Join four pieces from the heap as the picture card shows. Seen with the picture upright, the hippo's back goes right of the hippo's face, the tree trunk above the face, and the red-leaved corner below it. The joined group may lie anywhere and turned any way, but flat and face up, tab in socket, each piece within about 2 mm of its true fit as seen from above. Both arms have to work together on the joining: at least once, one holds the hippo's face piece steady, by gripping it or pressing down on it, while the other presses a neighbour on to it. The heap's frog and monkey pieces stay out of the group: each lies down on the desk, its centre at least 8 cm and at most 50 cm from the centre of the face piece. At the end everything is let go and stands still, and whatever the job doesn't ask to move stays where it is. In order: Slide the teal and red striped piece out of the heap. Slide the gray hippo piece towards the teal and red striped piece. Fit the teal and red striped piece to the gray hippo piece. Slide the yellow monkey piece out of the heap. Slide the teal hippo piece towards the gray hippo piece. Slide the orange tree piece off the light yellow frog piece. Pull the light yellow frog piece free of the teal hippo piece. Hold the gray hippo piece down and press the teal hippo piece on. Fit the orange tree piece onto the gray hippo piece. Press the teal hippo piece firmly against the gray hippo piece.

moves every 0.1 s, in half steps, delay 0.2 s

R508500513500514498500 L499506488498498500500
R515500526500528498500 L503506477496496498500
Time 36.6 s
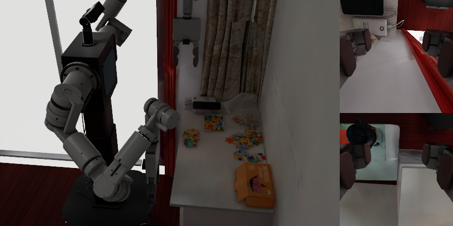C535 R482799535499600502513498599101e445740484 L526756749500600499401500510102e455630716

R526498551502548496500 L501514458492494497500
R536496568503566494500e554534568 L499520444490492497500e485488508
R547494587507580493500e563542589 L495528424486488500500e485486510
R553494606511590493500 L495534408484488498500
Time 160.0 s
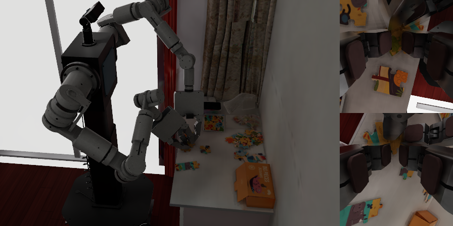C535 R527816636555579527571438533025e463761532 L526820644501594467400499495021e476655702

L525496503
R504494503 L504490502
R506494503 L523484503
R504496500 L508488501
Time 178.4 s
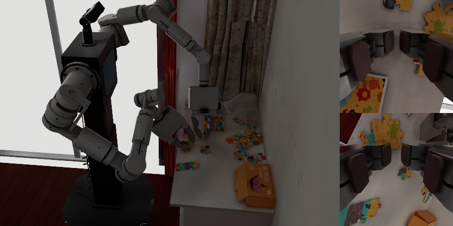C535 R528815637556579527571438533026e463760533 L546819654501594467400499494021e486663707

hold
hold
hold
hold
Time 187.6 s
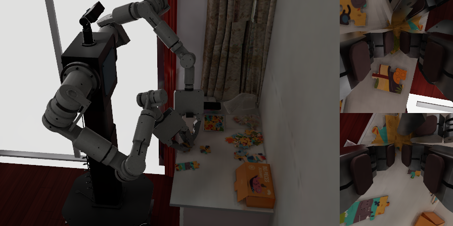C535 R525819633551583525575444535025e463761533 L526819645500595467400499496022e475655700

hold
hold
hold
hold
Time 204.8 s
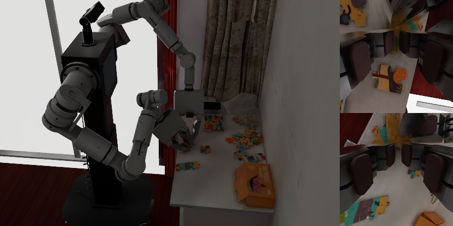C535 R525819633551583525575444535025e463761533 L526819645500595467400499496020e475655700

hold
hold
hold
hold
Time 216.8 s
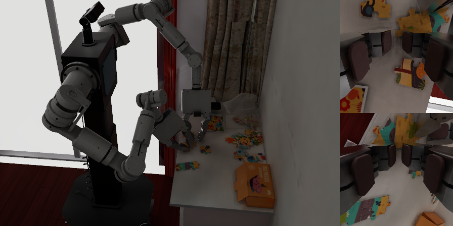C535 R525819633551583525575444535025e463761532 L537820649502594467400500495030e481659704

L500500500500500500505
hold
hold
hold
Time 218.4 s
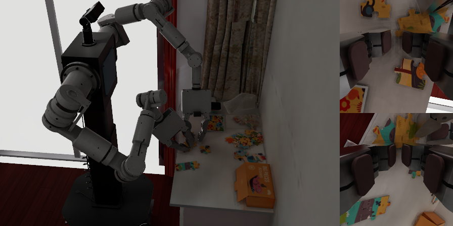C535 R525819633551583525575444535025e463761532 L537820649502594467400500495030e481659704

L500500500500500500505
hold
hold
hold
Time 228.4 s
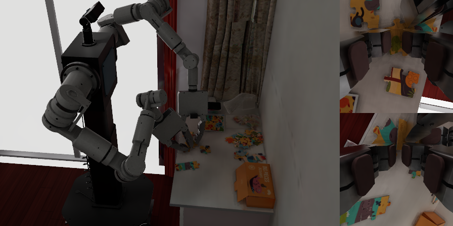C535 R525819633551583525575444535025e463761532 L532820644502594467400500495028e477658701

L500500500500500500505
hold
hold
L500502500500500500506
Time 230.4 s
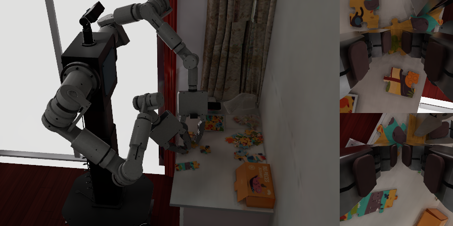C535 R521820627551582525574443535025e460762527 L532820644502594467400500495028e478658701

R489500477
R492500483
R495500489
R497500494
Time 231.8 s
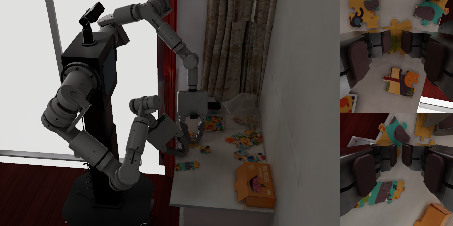C535 R519820622551582525575443535025e457763522 L532819644502594467400500495028e477658701

L499502490
L499502494
hold
L500502500
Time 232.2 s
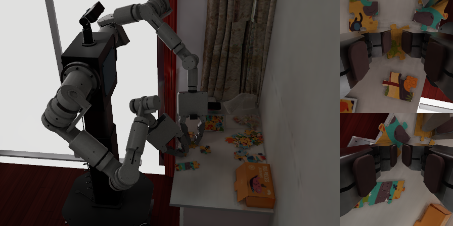C535 R519820622551582525575443535025e457763522 L531819641502594467400500495028e477658700

L500504500
hold
L500504500
hold
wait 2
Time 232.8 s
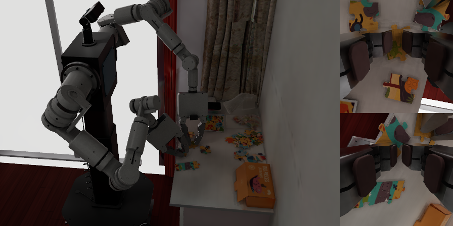C535 R519820622551582525575443535025e457763522 L532820641502594467400501495028e478659700

hold
L505500505
L511500511
L516502512
L520502516
L520502518
L520502518e508512499
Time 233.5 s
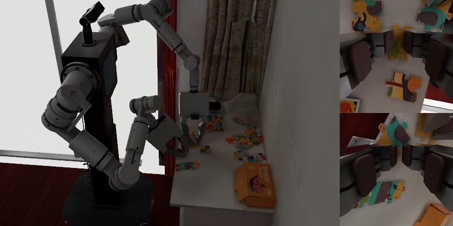C535 R519820622551582525575443535025e457763522 L533820642502594466400500495028e479659701

L524502517e508514499
L526502519
L526502517
L530502519
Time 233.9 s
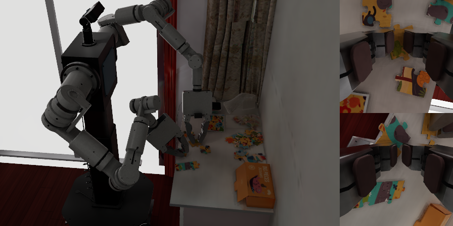C535 R519820622551582525575443535025e457763522 L538820645502594466400500495028e481661702

L529502521
L528502519
L524502515
L520502514
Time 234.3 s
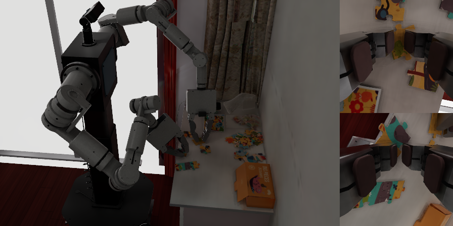C535 R519820622551582525575443535025e457763522 L543820648502594466400500495029e484663705

L515500510e503512496
L511502509e499512492
L507502507
hold
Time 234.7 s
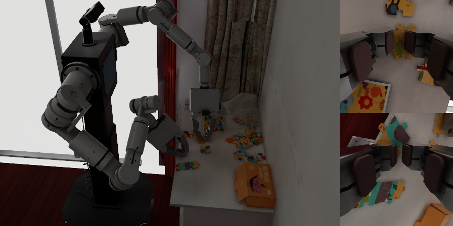C535 R519820622551582525575443535025e457763522 L548820651502594466400500495028e486665706

hold
hold
R504496502
R506490503
R506486503
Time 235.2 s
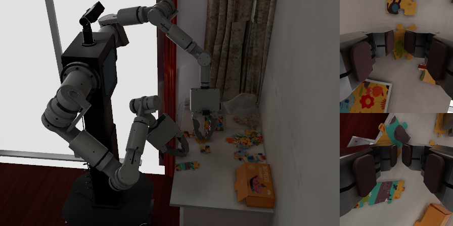C535 R519820622551583525575444535025e457763522 L549820651502594466400500495028e486665705

R507484505
R505478507489486505515
R503472508475472513514
R507474511474468515517
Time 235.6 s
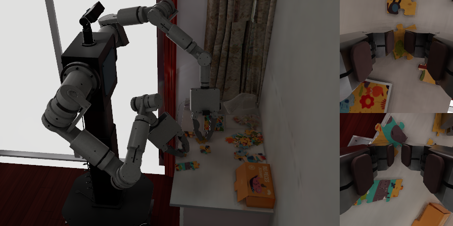C535 R519818622549584524575446538031e460760524 L549820651502594466400500495028e486665705

R508482513476466515511e544464567
R503488512474462517519e535472576
R498490518474460521517
R502488514478462521517
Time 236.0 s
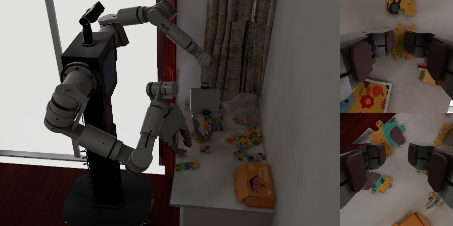C535 R519815623533593516566465566058e471749535 L549820651502594466400500495028e486665705

R503488512482466518511e524460568
R503492510484468518514e517472571
R498494514486468520511
R499498510488468520515
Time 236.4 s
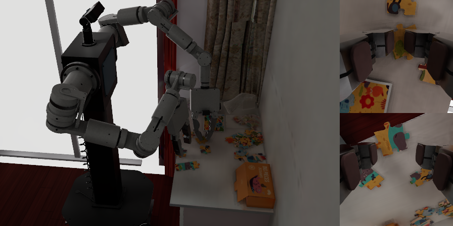C535 R519813625515599508548486587084e478740549 L549820651502594466400500495028e486665705

R499506508488468520511
R497512506493482511500
R489512509
R496510500
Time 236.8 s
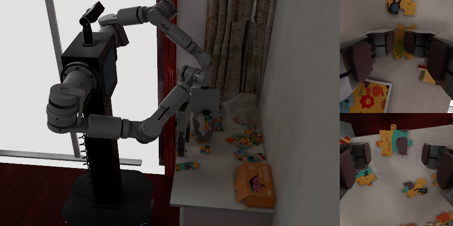C535 R519814626501600501527499596101e480735561 L549820651502594466400500495028e486665705

R498508500
R498506500
R498506500
hold
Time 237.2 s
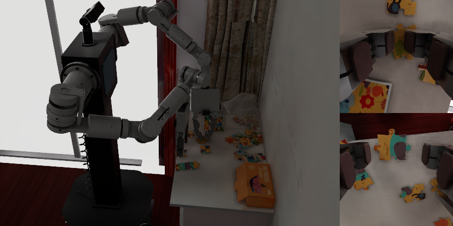C535 R517815627500600501526499597101e479736563 L549820651502594466400500495028e486665705

hold
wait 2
R500500498500500500480
R500502498500500500480
R500504496500498500484
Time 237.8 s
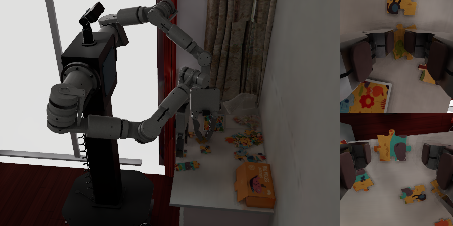C535 R517816627500600501526499596089e479737563 L549820651502594466400500495028e486665705

R498504496500498500480
R498504496500498500478
R498504496500498500484
R498506496500500500506
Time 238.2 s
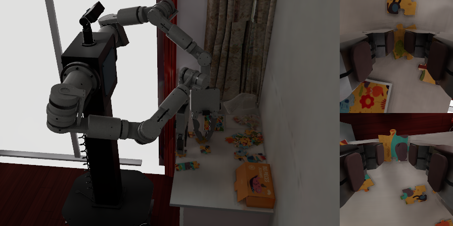C535 R517817627500600501526499597038e479737562 L549820651502594466400500495028e486665705

R496508497500500500487e492516503
R496508498500498500507e492518503
R496510500
R498510500
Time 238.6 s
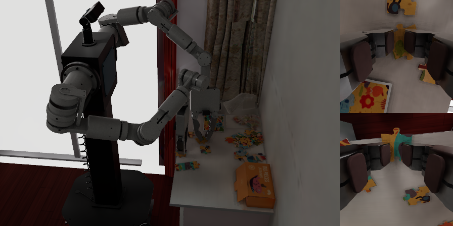C535 R517818625500600500526500597030e478739561 L549820651502594466400500495028e486665705

R498508498
R498506498
R498506498
R498506498
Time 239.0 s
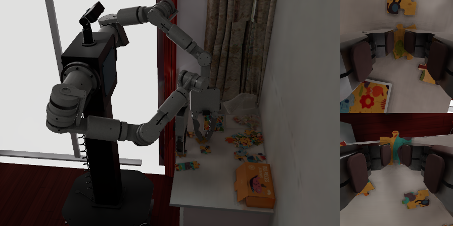C535 R516820626500600501525499597030e477741562 L549820651502594466400500495028e486665705

R498504500
R492502497500494500500
R483502496500488500500
R483502496500486500505
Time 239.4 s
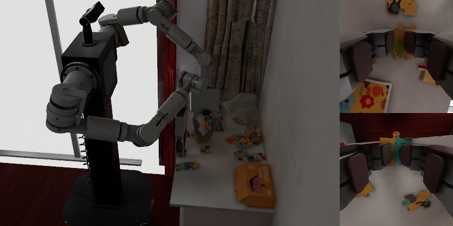C535 R516821625500600501524499597026e477742561 L549820651502594466400500495028e486665705

R485500496500488500500
R492500497e494512503
Re495510505
hold
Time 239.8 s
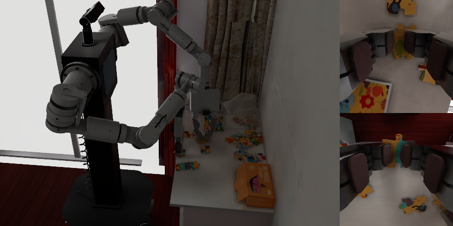C535 R513821625500600501516499599027e476743560 L549820651502594466400500495028e486665705

hold
hold
R496500500500498500500
R494500501500494500500
R496500500
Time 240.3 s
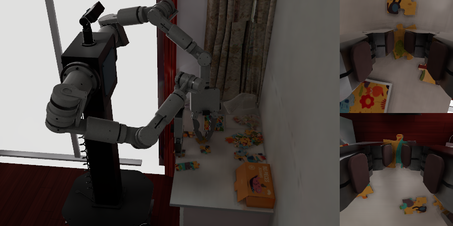C535 R513821624500600501515499599027e476744560 L549820651502594466400500495028e486665705

hold
hold
hold
hold
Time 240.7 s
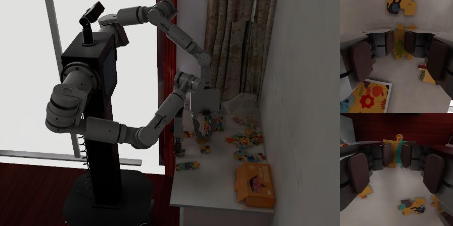C535 R512821625500600501513499599028e476744560 L549820651502594466400500495028e486665705

hold
R500496498
R500492498
R498490500500500500508
R496488502500500500510
R490488503500500500522
R486486504500500500524
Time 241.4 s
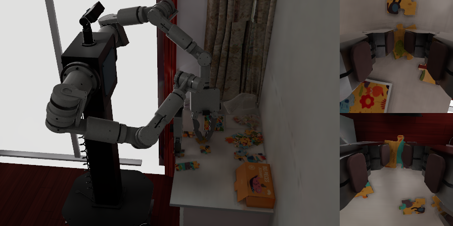C535 R512820624500600500513500599034e476744560 L549820651502594466400500495028e486665705

R481492506500502500525
R479498507500504500518
R479500507500504500523
R481500506500504500516
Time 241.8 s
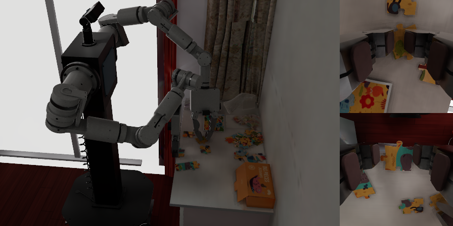C535 R508818625500600500514500599073e476744561 L549820651502594466400500495028e486665705

R485504506500504500515
R489506505500502500509
R496508502
R502510502
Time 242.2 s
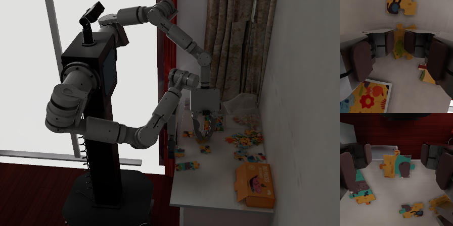C535 R505818626500600501517499599100e475746562 L549820651502594466400500495028e486665705

R502506500
hold
hold
hold
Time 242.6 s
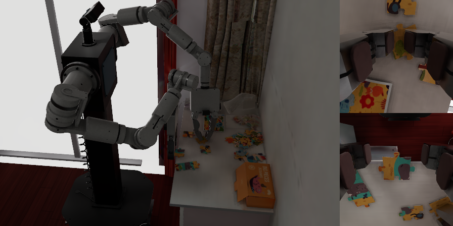C535 R504819627500600501517499599101e474747562 L549820651502594466400500495028e486665705

R502506500
R502510500
R500512500
R500512500
R500512500
R500512500
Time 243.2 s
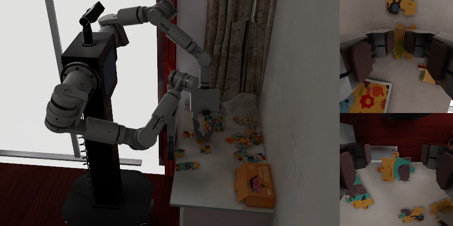C535 R504821627500600501517499599101e474748562 L549820651502594466400500495028e486665705

R500508500498500500488
R500504500500500500488
R502502500500500500489
R502502500500500500489
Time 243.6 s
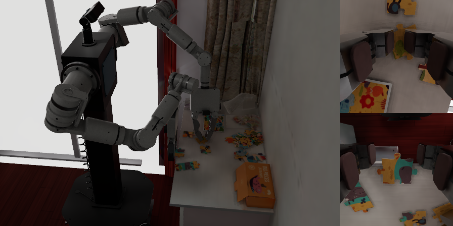C535 R505823626500600500517500599086e474748561 L549820651502594466400500495028e486665705

R500502500500500500489
R500502500500500500487
R500502500500500500495
R500502500500500500491
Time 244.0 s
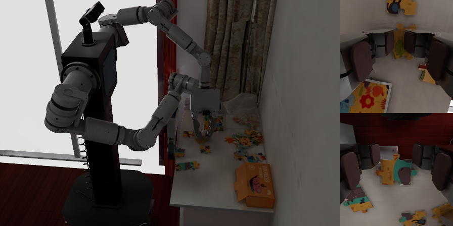C535 R505824627500600500517500599063e473749562 L549820651502594466400500495028e486665705

hold
hold
hold
hold
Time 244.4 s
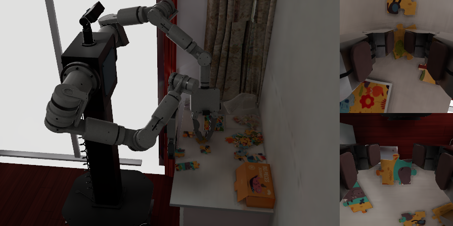C535 R505824627500600500517500599053e473748562 L549820651502594466400500495028e486665705

R500496500
R500492500
R504488500
R506486499
R510482499
R512478499
R510482501
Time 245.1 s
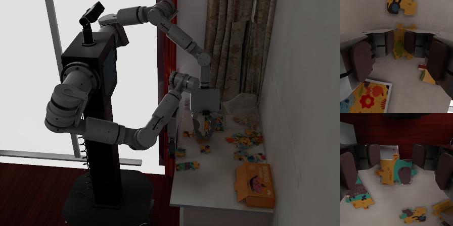C535 R506822626500600500517500598053e474747562 L549820651502594466400500495028e486665705

R506488501
R502494500
hold
hold
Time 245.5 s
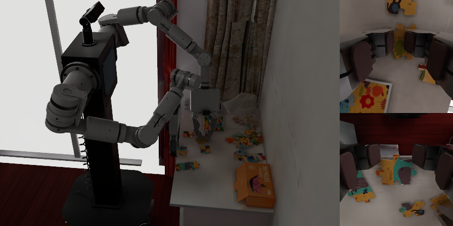C535 R507819626500600500517500598053e475745562 L549820651502594466400500495028e486665705

hold
R502492498500506500500
R502484498500510500500
R503488496498518500500
R507494491498526500500
R508496487498534500500
